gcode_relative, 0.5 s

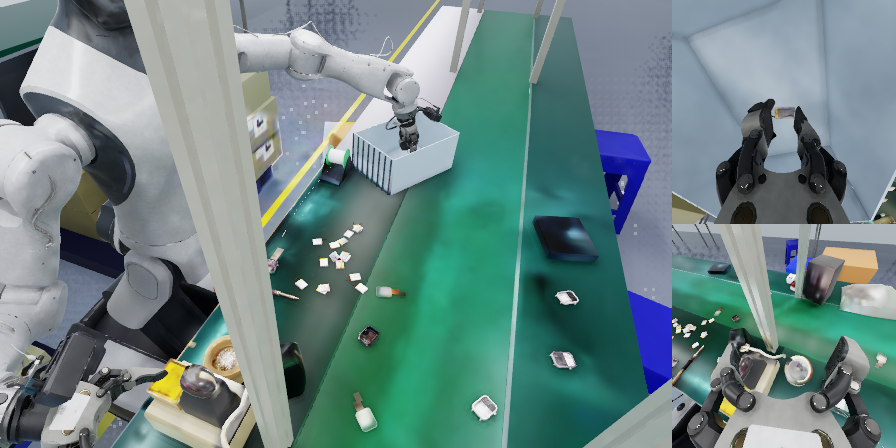R 357 -440 290, 89 37 -27, 38 -92 -2, 121. L 450 668 79, 21 18 -96, 66 -75 1, 25. Camera 639 -533 803, -27 69 -67, 93 37 0

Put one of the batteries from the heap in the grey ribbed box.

T2 G91 G1 X-0.3 Y-0.1 Z-28.3 A1.6 B-1.9 C1.3 S0.0
